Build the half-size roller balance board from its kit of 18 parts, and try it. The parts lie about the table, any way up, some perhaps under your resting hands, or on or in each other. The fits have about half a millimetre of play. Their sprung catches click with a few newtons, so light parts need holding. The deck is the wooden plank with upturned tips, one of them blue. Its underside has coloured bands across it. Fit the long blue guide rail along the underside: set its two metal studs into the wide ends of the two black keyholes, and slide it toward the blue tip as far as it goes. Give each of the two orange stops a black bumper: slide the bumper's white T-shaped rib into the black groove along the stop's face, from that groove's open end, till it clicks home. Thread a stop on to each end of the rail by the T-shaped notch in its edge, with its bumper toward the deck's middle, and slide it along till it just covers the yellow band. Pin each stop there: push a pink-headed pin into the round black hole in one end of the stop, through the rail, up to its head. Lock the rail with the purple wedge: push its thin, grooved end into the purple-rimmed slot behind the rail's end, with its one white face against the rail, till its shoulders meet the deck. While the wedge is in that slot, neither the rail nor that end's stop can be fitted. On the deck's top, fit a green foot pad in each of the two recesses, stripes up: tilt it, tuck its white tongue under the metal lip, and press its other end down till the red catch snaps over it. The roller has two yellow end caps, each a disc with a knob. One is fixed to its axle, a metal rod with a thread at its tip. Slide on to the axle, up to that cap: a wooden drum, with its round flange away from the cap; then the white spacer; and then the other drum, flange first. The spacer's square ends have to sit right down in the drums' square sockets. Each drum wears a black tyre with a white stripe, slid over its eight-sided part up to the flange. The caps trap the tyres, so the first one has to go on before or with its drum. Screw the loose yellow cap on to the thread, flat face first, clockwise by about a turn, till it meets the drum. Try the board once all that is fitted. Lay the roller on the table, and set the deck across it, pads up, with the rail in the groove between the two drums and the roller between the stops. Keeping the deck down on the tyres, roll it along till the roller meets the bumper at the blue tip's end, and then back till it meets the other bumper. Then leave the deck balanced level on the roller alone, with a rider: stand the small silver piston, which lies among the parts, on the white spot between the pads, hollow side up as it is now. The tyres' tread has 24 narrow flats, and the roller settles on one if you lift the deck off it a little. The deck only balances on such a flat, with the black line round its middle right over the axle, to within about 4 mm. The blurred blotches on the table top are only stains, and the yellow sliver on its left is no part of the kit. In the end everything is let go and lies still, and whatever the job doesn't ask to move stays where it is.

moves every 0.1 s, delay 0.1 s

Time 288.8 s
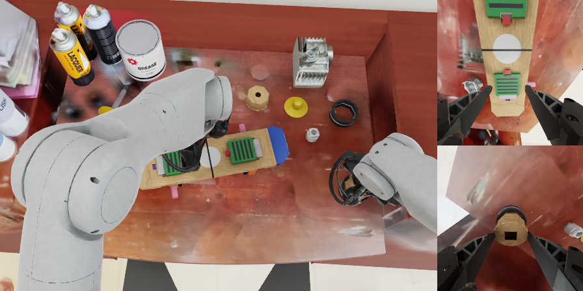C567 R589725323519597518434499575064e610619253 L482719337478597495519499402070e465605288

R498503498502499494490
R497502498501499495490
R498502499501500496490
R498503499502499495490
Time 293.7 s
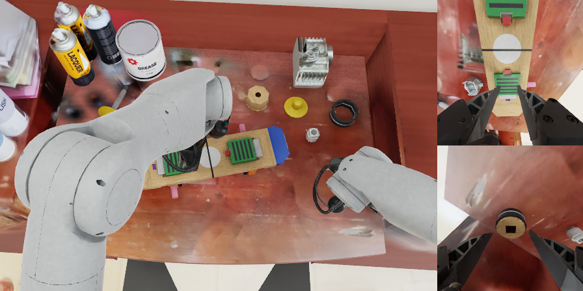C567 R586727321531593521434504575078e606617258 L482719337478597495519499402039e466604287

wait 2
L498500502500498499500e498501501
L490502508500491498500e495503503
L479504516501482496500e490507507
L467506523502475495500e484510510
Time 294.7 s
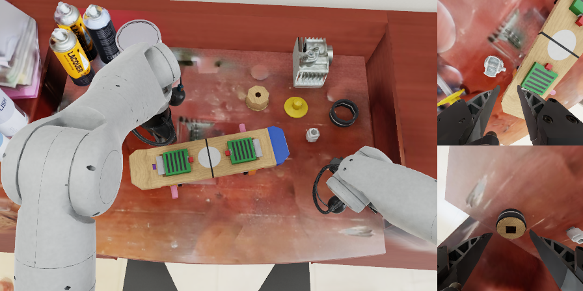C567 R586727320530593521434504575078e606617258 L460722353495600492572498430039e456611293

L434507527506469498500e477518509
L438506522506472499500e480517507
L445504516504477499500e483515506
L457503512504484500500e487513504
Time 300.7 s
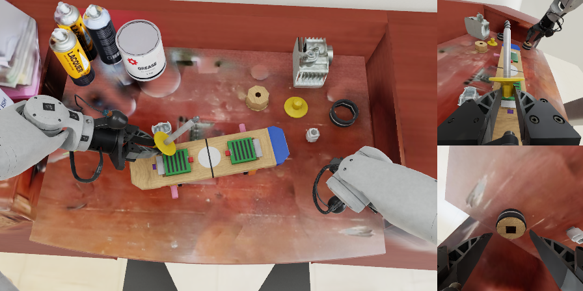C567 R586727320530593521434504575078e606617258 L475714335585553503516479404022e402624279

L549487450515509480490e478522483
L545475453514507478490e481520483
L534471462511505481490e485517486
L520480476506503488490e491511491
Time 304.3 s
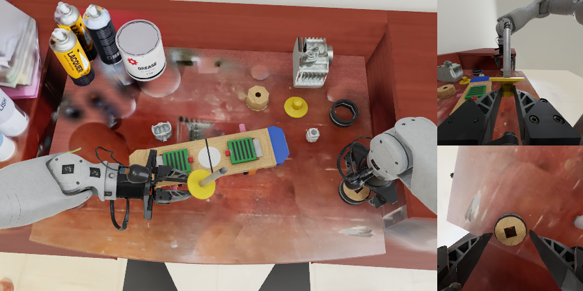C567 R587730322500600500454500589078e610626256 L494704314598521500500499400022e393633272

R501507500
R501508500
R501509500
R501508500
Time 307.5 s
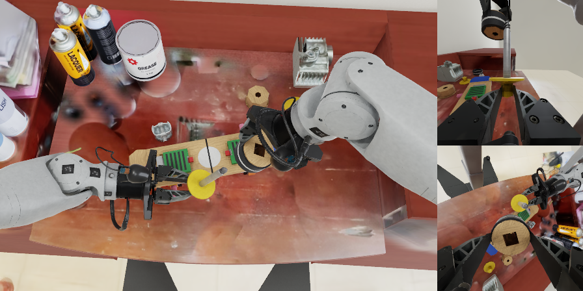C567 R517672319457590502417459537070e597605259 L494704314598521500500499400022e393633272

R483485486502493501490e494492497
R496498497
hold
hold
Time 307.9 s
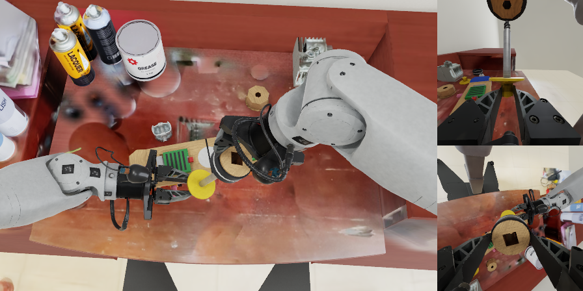C567 R509665314455589500414457526070e594601258 L494704314598521500500499400022e393633272

hold
R499505501e501502501
R499514501e502505503
R500518499e503506504
R501511498e502504501
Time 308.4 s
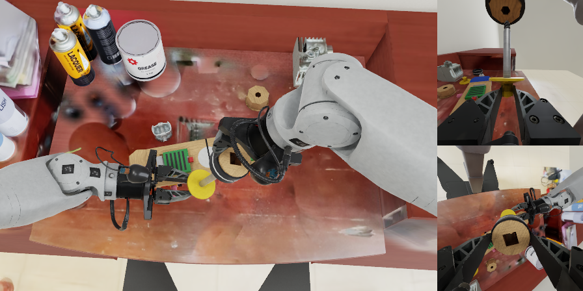C567 R508668314455589501414457526070e594602258 L494704314598521500500499400022e393633272

R501503499
hold
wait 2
R500502500
R499503499
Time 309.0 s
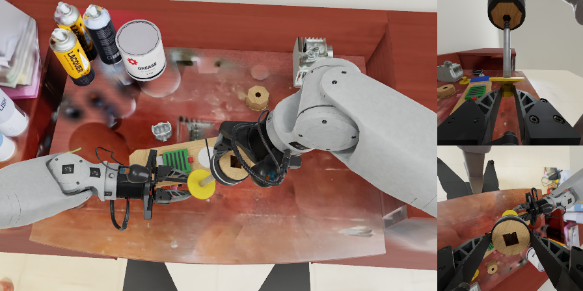C567 R509670314455589500414457526070e595602259 L494704314598521500500499400022e393633272

R499503499
R500503500
R499504500
R499504500
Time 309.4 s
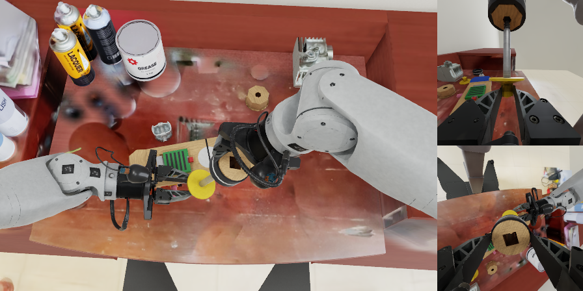C567 R508671314455589500414457526070e595602259 L494704314598521500500499400022e393633272

R499504500
R499503500
R499503499
R499503499
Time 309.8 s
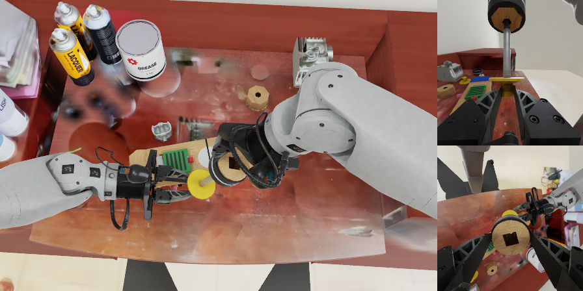C567 R508671314455589501414456526070e595603259 L494704314598521500500499400022e393633272

R499504500
R498504500
R498504500
R499504499
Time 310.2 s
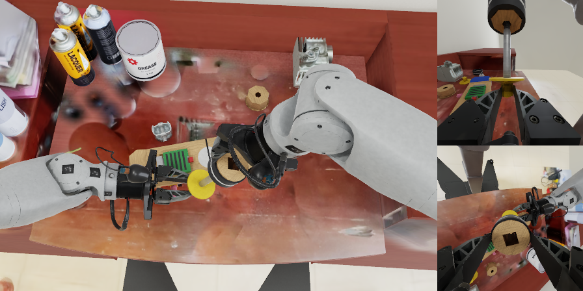C567 R507672314455589501414456527070e595603260 L494704314598521500500499400022e393633272

R499503499
R499502500
hold
hold
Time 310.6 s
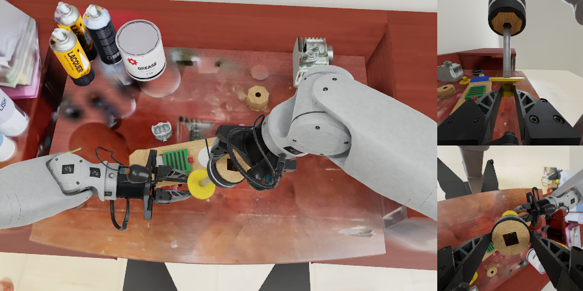C567 R507673313455589500414457526070e594603260 L494704314598521500500499400022e393633272

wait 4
R497505500
R495511499
R497509498
R497509498
R494511499
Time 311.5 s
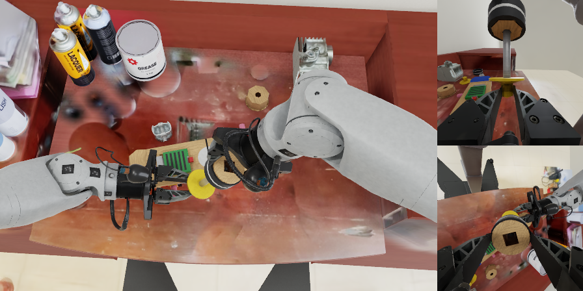C567 R505676314455589501414456526070e593603262 L494704314598521500500499400022e393633272

R494513498
R494513498
R494514498
R494513498
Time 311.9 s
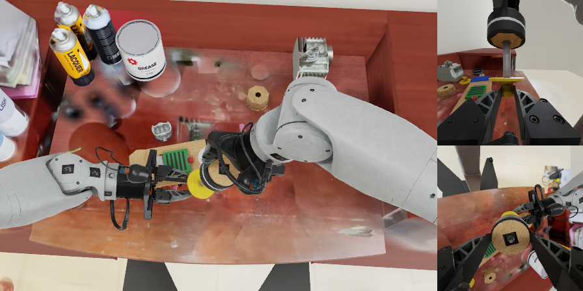C567 R503682314455589501414456526070e592604264 L494704314598521500501499400022e393633272

R494513498
R494514498
R494513498
R494513498
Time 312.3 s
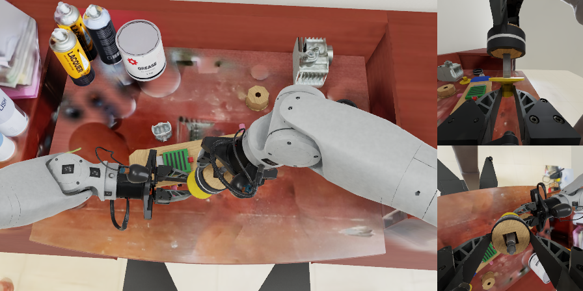C567 R500687314455589501414456526070e590605267 L494704314598521500500499400022e393633272

R494513498
R494513498
R494513498
R494513498
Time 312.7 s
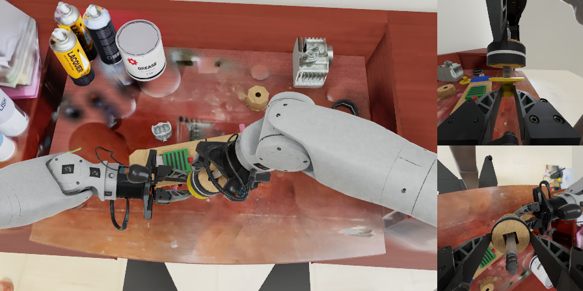C567 R498691314455589501414456526070e589606269 L494704314598521500500499400022e393633272

R494513499
R497508499500499500514
R499502499500500500512
R500500499500500500509
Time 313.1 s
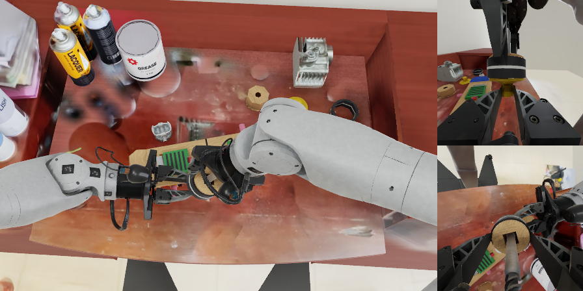C567 R496695314455589501414457526080e587607272 L494704314598521500500499400022e393633272

hold
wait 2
R503494499
R506489499
R507486501
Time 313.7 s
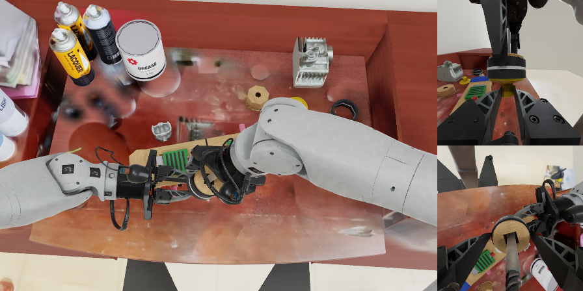C567 R497694313455589500414457526080e587607271 L494704314598521500500499400022e393633272

R507486501
R504490501
R504490502
R506488501
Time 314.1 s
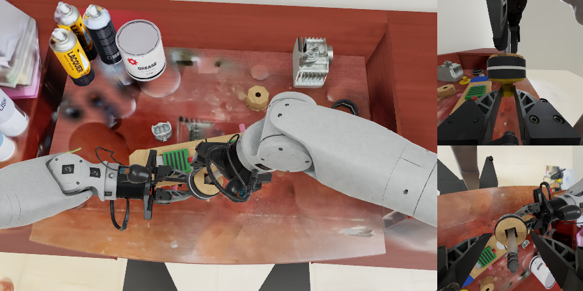C567 R499689313455590500413457526080e590605268 L494704314598521500500499400022e393633272

R507485502
R507485502
R505489502
R504489502500501501467
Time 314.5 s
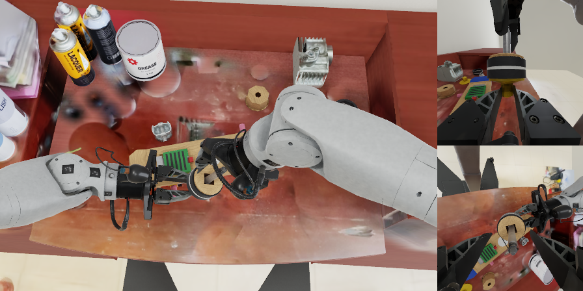C567 R502685313455589500414457526080e591605266 L494704314598521500500499400022e393633272

R506487501500500501467
R507485502500500500481
R507485502
R504490502
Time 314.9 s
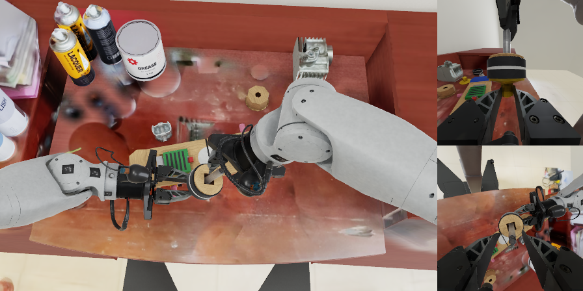C567 R504680313455589499414457526048e593604263 L494704314598521500500499400022e393633272

R502495502
R501498501
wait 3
R508511514501504498500e499502504
R532542548502514490500e491508518
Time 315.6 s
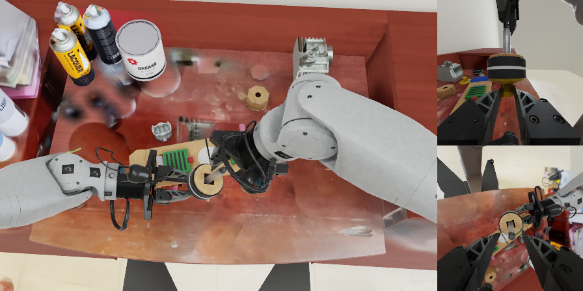C567 R505679315455589501414457527048e592604264 L494704314598521500500499400022e393633272

R567581581502523480500e481518534
R599605590504526471500e475527543
R567568550502516481500e485519526
R570560538503512480500e485521523
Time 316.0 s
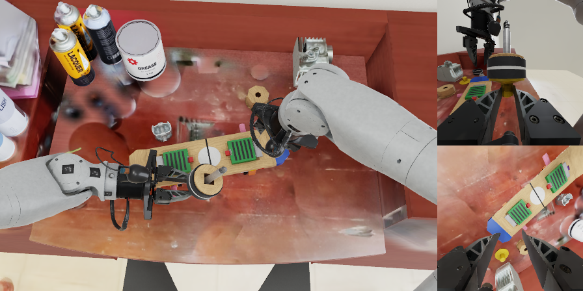C567 R534709343485598514416480550048e586611275 L494704314598521500500499400022e393633272

R588560549508511474500e481525526
R576553530505508479500e485523521
R530521510502502491500e493510508
R505504502
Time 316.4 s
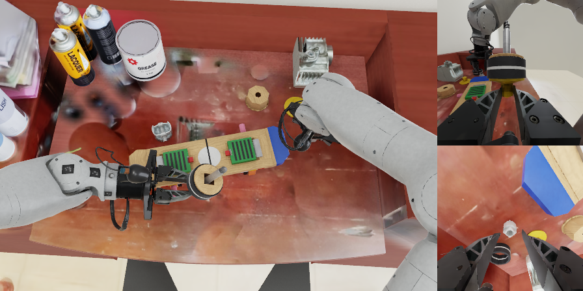C567 R563728356515597521420499560048e581619283 L494704314598521500500499400022e393633272

hold
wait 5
R500506502500501500500
R501511503
R501513502
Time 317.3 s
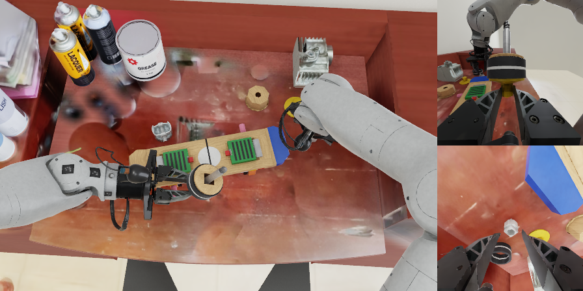C567 R564730357516596521420500560048e581620284 L494704314598521500500499400022e393633272

R501507501
R501506501500501500500
R502508503
R501510502
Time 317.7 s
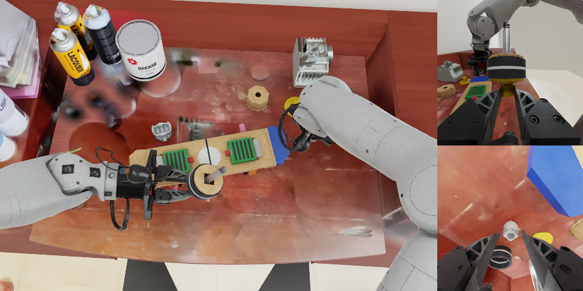C567 R564733358516596521421500561048e580622286 L494704314598521500500499400022e393633272

R501508501
R501506501500501500500
R502505501
R501505501
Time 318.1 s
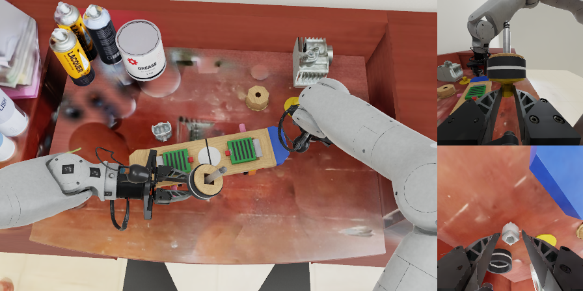C567 R564736358517596521421500562048e579624287 L494704314598521500500499400022e393633272

R500503500500500501460
R500501500500500501460
R501500500500500500467
R501500500500500500471
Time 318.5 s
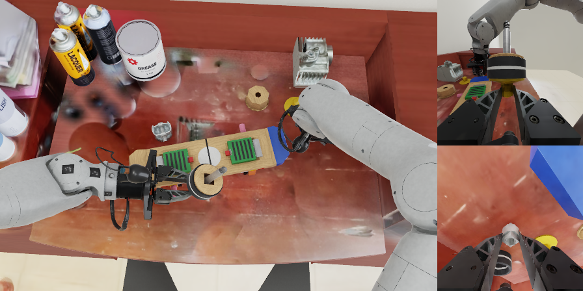C567 R564737359516596521421500561031e579625287 L494704314598521500500499400022e393633272

R501500500500500500470
R501500500500500500470
R501494500
R501488500
R500484500
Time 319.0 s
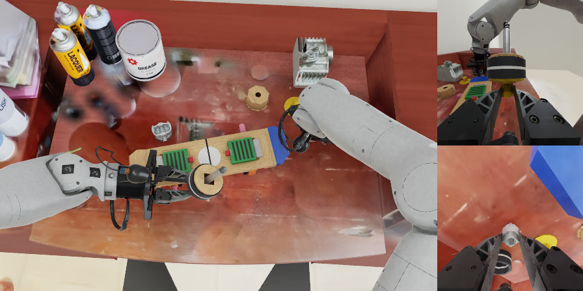C567 R565735359517596521421500561031e579624287 L494704314598521500500499400022e393633272

R500487499
R499493499
R500498499
hold
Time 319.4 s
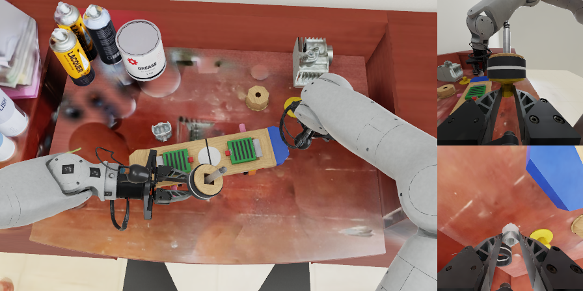C567 R565732359517596521421500561031e580622285 L494704314598521500500499400022e393633272

hold
R492488497500503503490e505495496
R473460489500508510490e517485485
R452425479500510518490e528474471
R441403469500508521490e533471462
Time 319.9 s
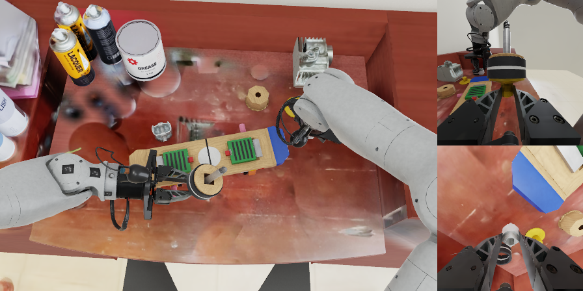C567 R555717353506598518429491569031e585617279 L494704314598521500500499400022e393633272

R447405463501504518490e530477462
R464434470501500512490e521487472
R485472486501499505490e509495488
R497494497
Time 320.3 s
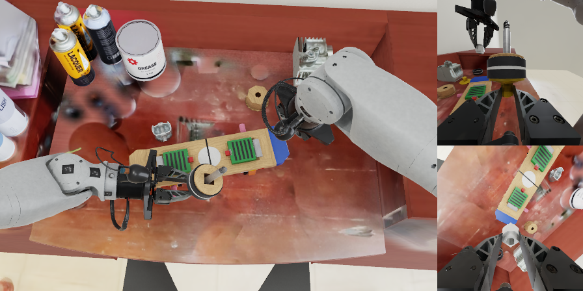C567 R540691343489597520434478572031e594610269 L494704314598521500500499400022e393633272

hold
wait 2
R489493493500500502490e501498497
R462476475500500507490e501492492
R437459452501499511490e501486486
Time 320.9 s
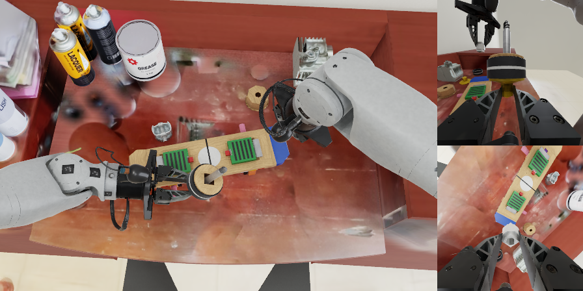C567 R532686339485597519436475573031e594609266 L494704314598521500500499400022e393633272

R432453435501497510490e501483482
R446462433500496507490e501485484
R469477452500497503490e500490488
R489491479e500496495
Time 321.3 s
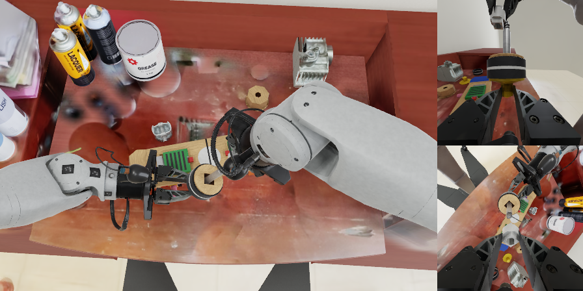C567 R511672317474595519437468571031e594604262 L494704314598521500500499400022e393633272

R498498495
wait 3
R499501500
R498502501
R498503501499499499490
R498503500
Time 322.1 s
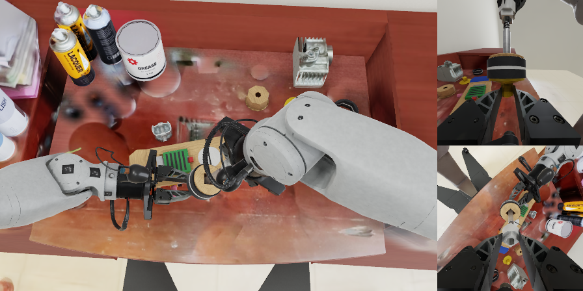C567 R509671314474595519436468570031e594603261 L494704314598521500500499400022e393633272

R498503500
R498503500
R498503500
R498504500
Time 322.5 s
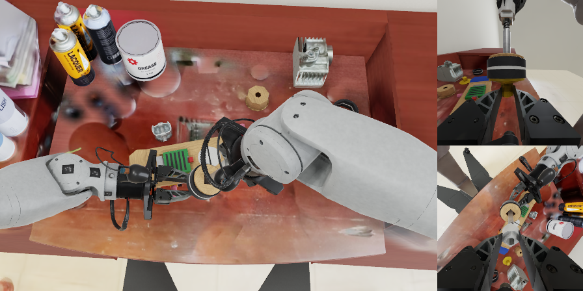C567 R508672314474595518436469570031e593603262 L494704314598521500500499400022e393633272

R498503500
R499503500
R499504500
R498504500
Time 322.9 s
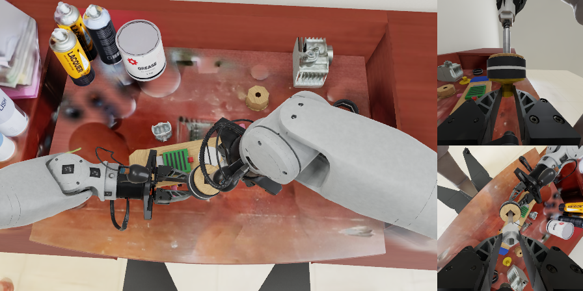C567 R508673314474595518436469570031e593603262 L494704314598521500500499400022e393633272

R498504500
R498504500
R499504500
R500503500
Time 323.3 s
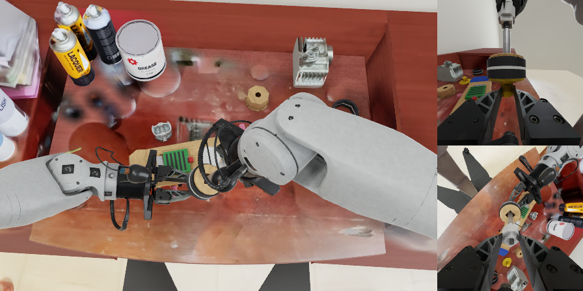C567 R507673314474595518436469570031e593603262 L494704314598521500500499400022e393633272

hold
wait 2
R497506500
R494511500
R494514499
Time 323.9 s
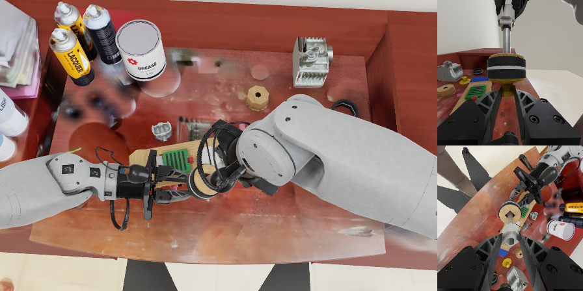C567 R506675315474595518436469570031e592603263 L494704314598521500500499400022e393633272

R496510499
R496508499
R495509499
R495510499
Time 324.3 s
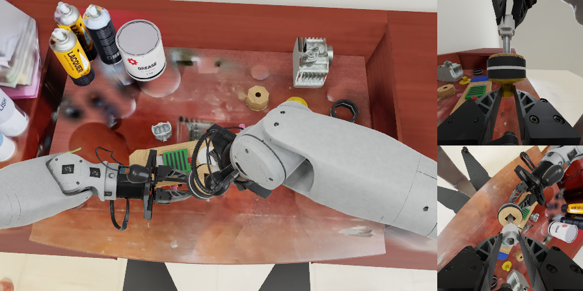C567 R504679315474595518436469570031e591604265 L494704314598521500500499400022e393633272

R496509499
R497507500
R497507500
R497507500
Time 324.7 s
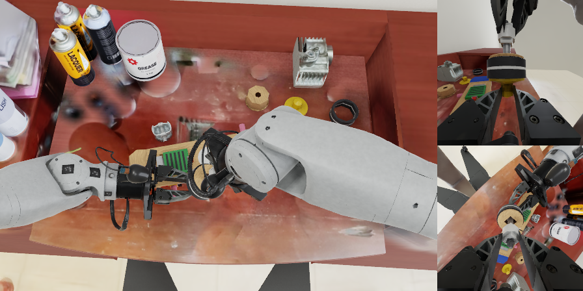C567 R503683314474595518436469570031e590604267 L494704314598521500500499400022e393633272

R497506499
R498505499
R498505500
R498505500
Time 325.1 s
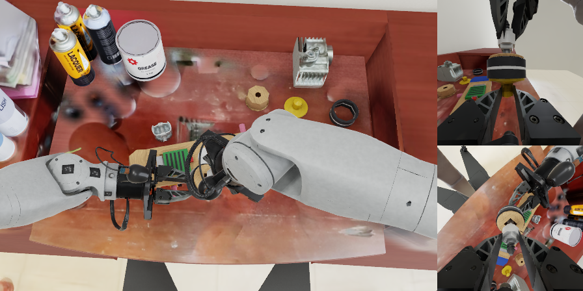C567 R502685314474595518436469570031e589605268 L494704314598521500500499400022e393633272

R498504500
R498504500
R498504500
R499503500
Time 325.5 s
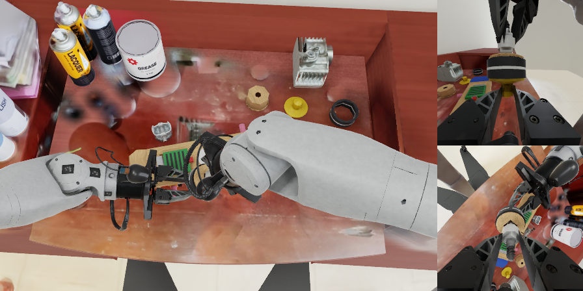C567 R501686314474595518436469570031e588605269 L494704314598521500500499400022e393633272

R499502500
R499503500
R499503500
R499503500
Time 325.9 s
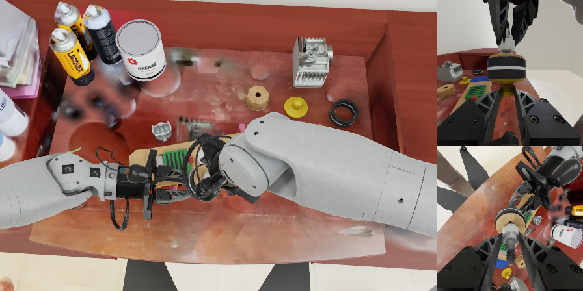C567 R500687314474595518436469570031e588605270 L494704314598521500500499400022e393633272

R499503500
R499503500
R499503500
R499503500
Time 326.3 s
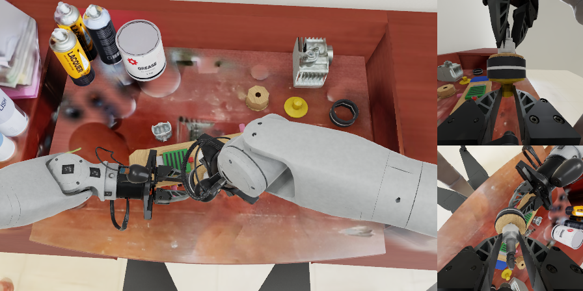C567 R500688314474595518436469570031e587606270 L494704314598521500500499400022e393633272

R499503500
R499502500
hold
hold
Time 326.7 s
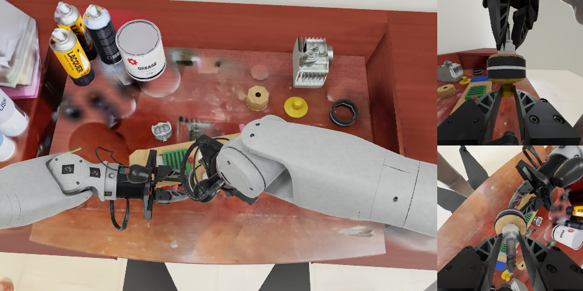C567 R500689314474595518436469570031e587606271 L494704314598521500500499400022e393633272

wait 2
R500501500
R499502500
R499502500500500500514
R500501500500500500512
R500500500500500500510
hold
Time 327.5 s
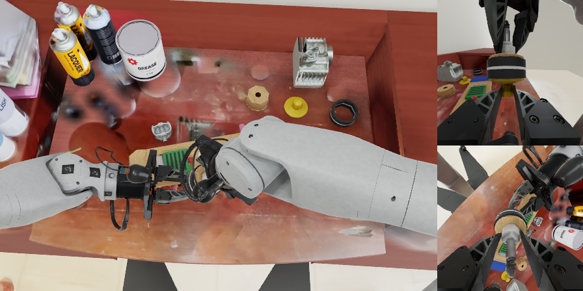C567 R499690314474595518436469570041e587606271 L494704314598521500500499400022e393633272

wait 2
R502494499
R503488498
R504484498
R504485498
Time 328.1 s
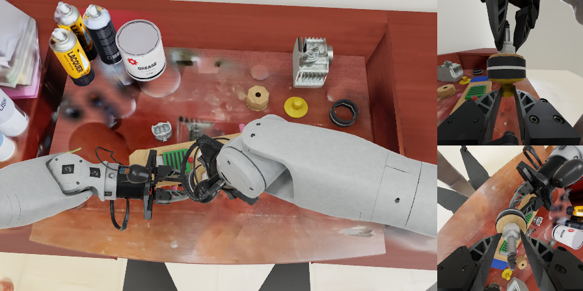C567 R500687314475595518436470570042e587605270 L494704314598521500500499400022e393633272

R503485498
R503484498
R504484498
R504484499
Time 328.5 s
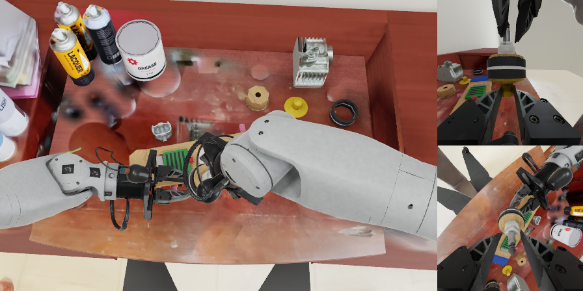C567 R502682312475595518435470570042e589604267 L494704314598521500500499400022e393633272

R503484499500500501530
R503484499500500501530
R504483499500500501517
R504484499
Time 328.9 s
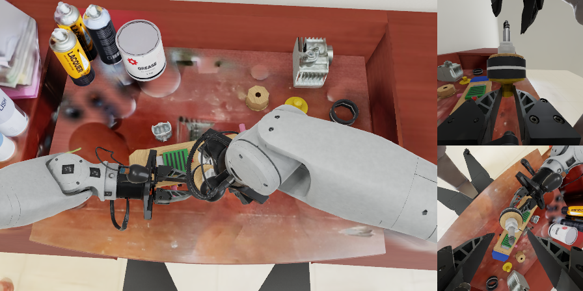C567 R503677311474595517435470570070e590603265 L494704314598521500500499400022e393633272

R502490500
R500495500
R500497500
R500498500
